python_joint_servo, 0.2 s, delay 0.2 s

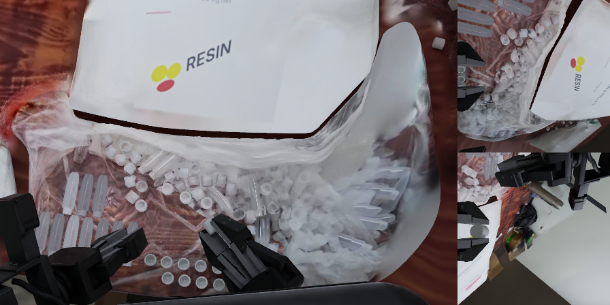R joints 41 -16 25 -111 47 -21 -11, 235 14 196, 81 59 0, 47 -64 60, 19. L joints 42 28 7 -136 68 53 9, 240 140 136, 47 -58 -66, -13 -79 60, 27. Camera 151 6 915, 26 -2 -97, -7 -100 0
right.servo_j([0.714, -0.279, 0.441, -1.934, 0.814, -0.375, -0.195])
right.gripper.move(0.019)
left.servo_j([0.730, 0.488, 0.117, -2.373, 1.186, 0.919, 0.160])
left.gripper.move(0.027)

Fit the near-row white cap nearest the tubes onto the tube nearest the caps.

right.servo_j([0.735, -0.321, 0.514, -2.039, 1.547, -0.029, -0.331])
right.gripper.move(0.006)
left.servo_j([0.702, 0.495, -0.060, -2.437, 0.953, 0.989, 0.467])
